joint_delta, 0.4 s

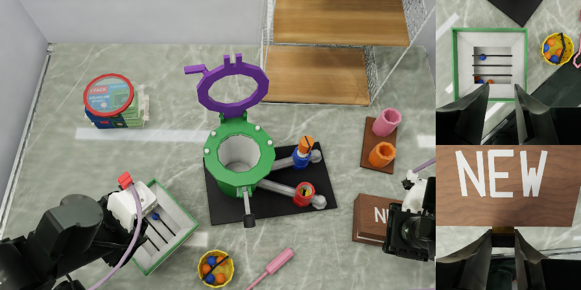R joints -16 60 36 -51 -2 -7, 160 -349 63, 26 -4 -96, -16 -99 0, 26. L joints -44 41 52 -56 0 0, 143 170 204, 51 -49 -71, -68 -73 0, 31. Camera 6 -4 869, 43 5 -90, 5 -100 -3

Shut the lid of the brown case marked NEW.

R493502444554499489498 L500500500500500500499
